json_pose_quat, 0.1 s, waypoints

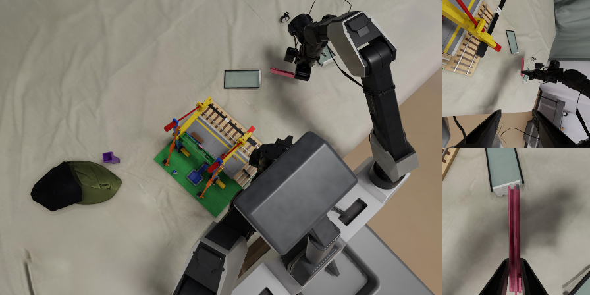R 379 -401 70, -2 10 -99, 57 -82 -10, 13. L 221 -141 264, 22 -76 -61, 37 -52 77, 43. Camera 207 104 1060, 15 -14 -98, -67 -74 0
{"right": {"position": [0.379, -0.401, 0.070], "rotation": [0.052, -0.953, -0.298, -0.006], "gripper": 0.013}, "left": {"position": [0.221, -0.141, 0.264], "rotation": [0.439, 0.871, 0.219, 0.016], "gripper": 0.043}}

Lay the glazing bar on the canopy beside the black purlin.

{"right": {"position": [0.342, -0.356, 0.111], "rotation": [0.117, -0.938, -0.325, 0.004], "gripper": 0.000}, "left": {"position": [0.223, -0.140, 0.264], "rotation": [0.443, 0.870, 0.214, 0.019], "gripper": 0.042}}
